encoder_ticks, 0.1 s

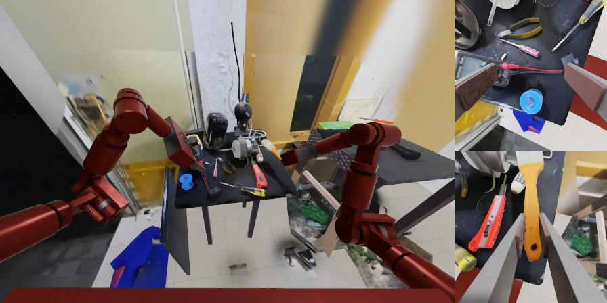R joints 152 -92 -87 -92 11 118 -14, 589 -242 97, 58 22 -78, 36 -93 0, 15. L joints -149 -97 133 -100 -38 112 -1, 546 114 135, 34 -34 -88, -89 -43 -18, 84. Torso joints 589. Base. Head 0 37. Camera 107 1 517, 79 0 -61, 0 -100 0
3780,1003,1063,996,2174,3392,1888,15,352,943,3565,913,1611,3326,2039,84,589,0,0,2048,2048,2470

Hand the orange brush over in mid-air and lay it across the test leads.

3760,975,1032,900,2183,3426,1890,0,338,956,3579,929,1595,3289,2145,77,589,0,0,2048,2048,2470
